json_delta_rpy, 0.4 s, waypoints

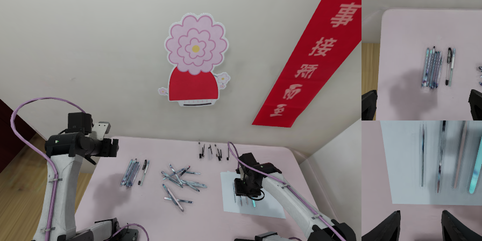R 207 -247 111, 1 1 -100, 0 -100 -1, 39. L 276 361 312, 48 3 -88, 4 -100 -1, 90. Camera -45 42 896, 65 3 -76, 7 -100 3

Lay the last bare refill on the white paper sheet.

{"right": {"position": {"x": -6.8, "y": -0.6, "z": 8.6}, "rotation": {"roll": -0.7, "pitch": 1.1, "yaw": -0.8}, "grip": 0.45}, "left": {"position": {"x": 0.0, "y": -0.1, "z": 0.0}, "rotation": {"roll": -0.1, "pitch": 0.0, "yaw": 0.0}}}
